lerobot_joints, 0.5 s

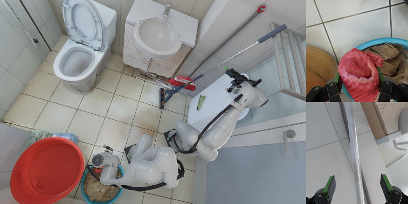R joints -53 -43 -10 -121 58 114 134, 317 -514 865, 95 -4 -31, 15 93 34, 88. L joints 47 -34 42 -170 36 138 102, 48 522 255, -1 1 -100, -71 -70 0, 65. Camera 27 414 1599, 26 -34 -90, -37 -90 24
{"right_j1.pos": -53.1, "right_j2.pos": -43.4, "right_j3.pos": -9.7, "right_j4.pos": -120.5, "right_j5.pos": 57.8, "right_j6.pos": 114.4, "right_j7.pos": 134.5, "right_grip.pos": 100, "left_j1.pos": 47.4, "left_j2.pos": -33.9, "left_j3.pos": 41.6, "left_j4.pos": -170.1, "left_j5.pos": 36.1, "left_j6.pos": 138.1, "left_j7.pos": 101.8, "left_grip.pos": 75}

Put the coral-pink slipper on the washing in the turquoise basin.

{"right_j1.pos": -53.1, "right_j2.pos": -43.3, "right_j3.pos": -9.7, "right_j4.pos": -120.5, "right_j5.pos": 57.8, "right_j6.pos": 114.5, "right_j7.pos": 134.5, "right_grip.pos": 100, "left_j1.pos": 54.6, "left_j2.pos": -39.1, "left_j3.pos": 49.7, "left_j4.pos": -167.3, "left_j5.pos": 41.8, "left_j6.pos": 134.9, "left_j7.pos": 114.3, "left_grip.pos": 31}
